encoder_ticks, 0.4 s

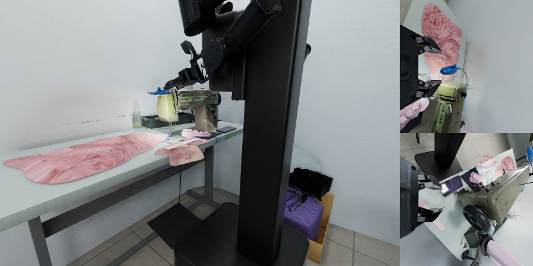R joints 65 -22 -49 -137 0 15 73, 147 -387 201, 32 48 -82, 83 -56 0, 51. L joints 103 4 -13 -156 -8 -13 19, 130 216 285, 88 18 -44, 20 -98 0, 72. Camera -513 804 298, 61 -75 -25, -77 -64 0
2790,1802,1495,491,2043,2220,2880,51,3223,2094,1898,273,1962,1903,2261,72

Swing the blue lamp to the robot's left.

2834,1830,1637,457,2130,2134,2824,43,3054,2128,1899,242,2006,2090,2300,56
